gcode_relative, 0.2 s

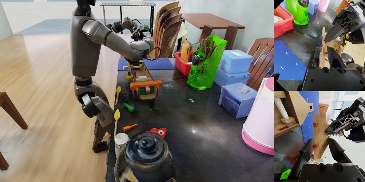R 316 5 188, 33 81 -49, 12 47 87, 38. L 316 42 194, 10 -84 -54, -89 -32 33, 18. Camera -124 -886 519, 33 78 -54, 92 -39 0

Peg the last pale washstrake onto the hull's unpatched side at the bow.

T1 G91 G1 X0.6 Y-0.3 Z0.4 A0.0 B0.0 C0.0 S0.0
T2 G91 G1 X0.5 Y-4.5 Z-2.5 A0.0 B0.0 C0.0 S18.5
